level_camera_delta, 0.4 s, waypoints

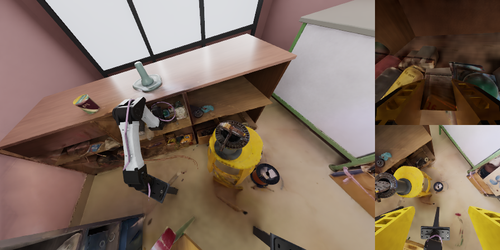R 413 251 72, 15 89 43, 94 1 -35, 94. L -383 604 574, -53 39 75, 84 15 52, 41. Camera 661, -15 80 58, 98 18 0

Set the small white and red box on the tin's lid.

R500500500500500500501 L528447435519503505459
